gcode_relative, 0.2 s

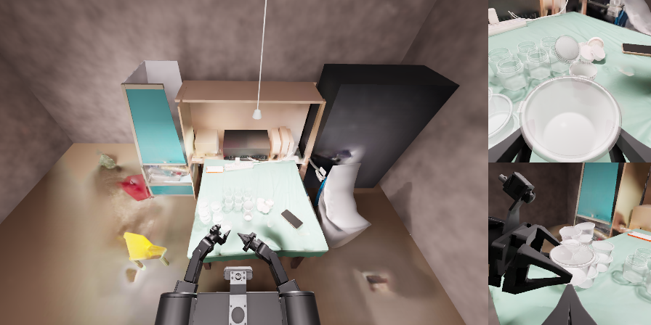R 411 2 174, 59 81 0, 81 -59 0, 0. L 462 87 141, 75 -58 -31, -61 -79 2, 61. Camera -76 -3 1305, 69 -2 -72, -1 -100 2

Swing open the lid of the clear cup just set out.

T1 G91 G1 X5.1 Y8.0 Z0.3 A0.3 B0.1 C-0.2 S0.0
T2 G91 G1 X-5.1 Y-5.3 Z-1.6 A-0.3 B0.5 C0.0 S58.6
